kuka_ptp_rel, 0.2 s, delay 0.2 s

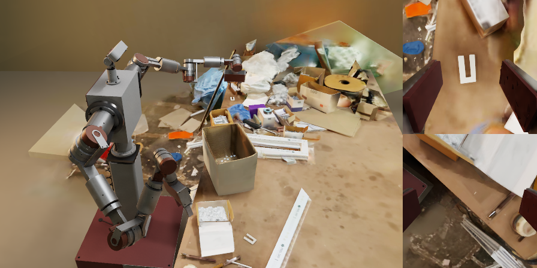R joints 140 -55 -97 -117 56 138 -9, 399 -423 176, 29 1 -96, 63 -76 18, 84. L joints -146 -50 128 -39 -29 83 -81, 577 899 112, -1 41 -91, 100 2 0, 48. Camera 584 -1497 1311, -9 82 -56, 99 10 0

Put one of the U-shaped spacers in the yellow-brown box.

L: PTP_REL {A1 -0.54, A2 -2.44, A3 2.44, A4 7.63, A5 -1.02, A6 -5.22, A7 -0.12}
L: GRIP(48.1)
